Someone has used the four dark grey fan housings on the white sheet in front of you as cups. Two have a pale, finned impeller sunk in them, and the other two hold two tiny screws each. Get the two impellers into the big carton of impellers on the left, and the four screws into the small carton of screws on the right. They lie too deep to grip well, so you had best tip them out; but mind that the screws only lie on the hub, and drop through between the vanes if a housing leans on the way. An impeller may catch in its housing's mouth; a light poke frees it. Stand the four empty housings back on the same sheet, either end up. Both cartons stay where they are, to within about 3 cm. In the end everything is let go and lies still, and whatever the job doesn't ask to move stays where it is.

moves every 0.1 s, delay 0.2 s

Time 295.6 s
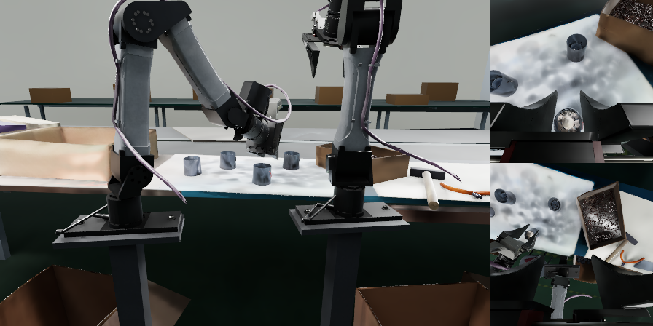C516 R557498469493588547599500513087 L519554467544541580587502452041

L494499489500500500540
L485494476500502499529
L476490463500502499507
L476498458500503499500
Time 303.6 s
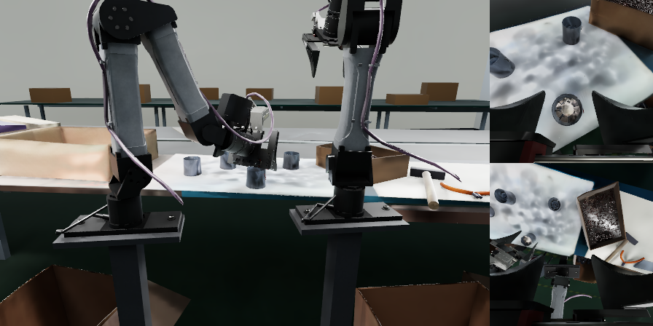C516 R557498469493588547599500513087 L512560454551535578584498446086

L492523493497500504500
L493517494498500503500
L493514494498500503500
L492514493498500504500
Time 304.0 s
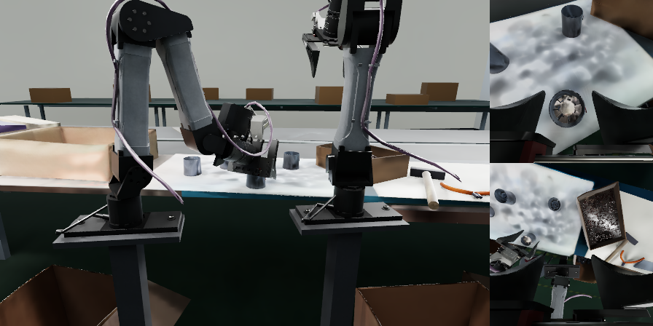C516 R557498469493588547599500513087 L512564454551536578584499446086

L492513493498500504500
L493513493498500503494
L493513493498500503494
L494510495499500503488
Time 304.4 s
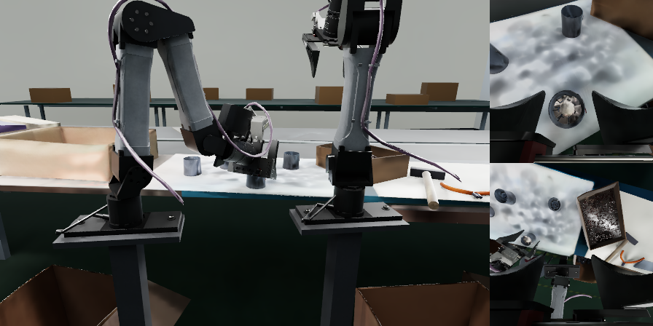C516 R557498469493588547599500513087 L512565454551536578584499446086

L497505498500499501488
L498502500500499500488
L499501500500499501488
L499500500500499500488
